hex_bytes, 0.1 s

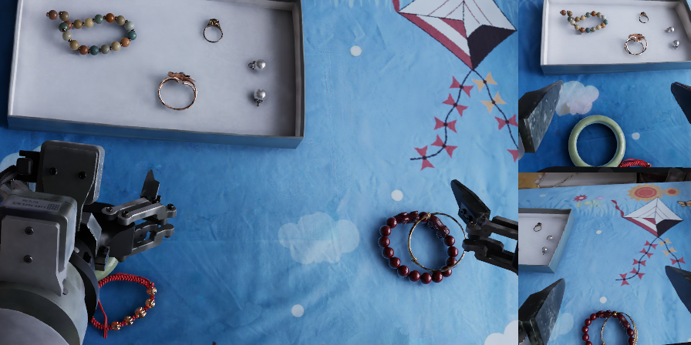R 376 699 289, -20 59 78, 97 0 24, 88. L 18 725 279, 17 65 74, 99 -12 -12, 88. Camera 863, 20 91 36, 98 -21 0

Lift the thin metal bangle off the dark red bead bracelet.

8008008008008008000007A983986D7E2699804000
